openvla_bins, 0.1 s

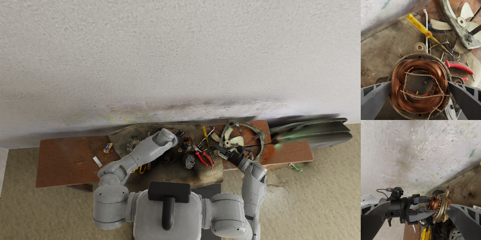R 213 158 1246, -74 -51 43, 36 24 90, 79. L 28 146 1374, 47 16 87, 69 54 -47, 73. Camera 1494, 1 -32 -95

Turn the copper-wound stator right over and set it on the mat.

125 127 129 128 124 129 255 127 126 121 120 136 120 102
